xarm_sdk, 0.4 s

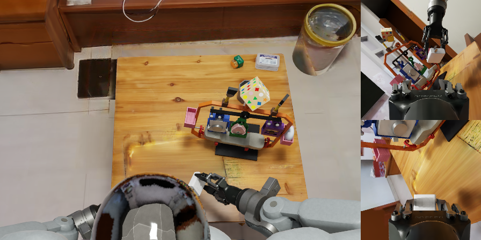R 297 -93 148, 49 64 -59, -44 -40 -80, 50. L 280 59 142, 49 -87 2, -60 -35 -73, 63. Camera -64 -32 1318, 44 0 -90, 0 -100 0
right.set_servo_cartesian([296.8, -93.4, 148.1, -126.1, 4.7, -41.0])
right.set_gripper_position(416)
left.set_servo_cartesian([279.7, 58.6, 141.6, -88.6, -43.5, -151.8])
left.set_gripper_position(523)

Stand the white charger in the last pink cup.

right.set_servo_cartesian([309.9, -43.4, 143.8, -127.4, 8.6, -44.0])
right.set_gripper_position(69)
left.set_servo_cartesian([279.8, 58.8, 141.6, -88.7, -43.5, -151.8])
left.set_gripper_position(521)
